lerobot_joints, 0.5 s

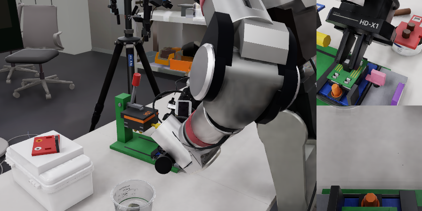R joints -22 -18 29 -77 103 -56 -4, 219 35 78, -7 82 -57, 100 9 -1, 14. L joints 27 45 -25 -110 138 27 -131, 112 139 159, 49 -77 -42, -84 -54 0, 60. Camera -308 795 590, 56 -73 -39, -79 -61 0
{"right_j1.pos": -22.0, "right_j2.pos": -18.5, "right_j3.pos": 29.3, "right_j4.pos": -77.0, "right_j5.pos": 102.9, "right_j6.pos": -56.3, "right_j7.pos": -3.9, "right_grip.pos": 16, "left_j1.pos": 27.2, "left_j2.pos": 44.7, "left_j3.pos": -25.3, "left_j4.pos": -110.2, "left_j5.pos": 138.5, "left_j6.pos": 27.2, "left_j7.pos": -131.4, "left_grip.pos": 70}

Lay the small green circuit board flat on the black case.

{"right_j1.pos": -23.1, "right_j2.pos": -19.0, "right_j3.pos": 31.0, "right_j4.pos": -74.7, "right_j5.pos": 100.4, "right_j6.pos": -54.5, "right_j7.pos": -5.6, "right_grip.pos": 0, "left_j1.pos": 27.2, "left_j2.pos": 44.7, "left_j3.pos": -25.3, "left_j4.pos": -110.2, "left_j5.pos": 138.5, "left_j6.pos": 27.2, "left_j7.pos": -131.4, "left_grip.pos": 71}
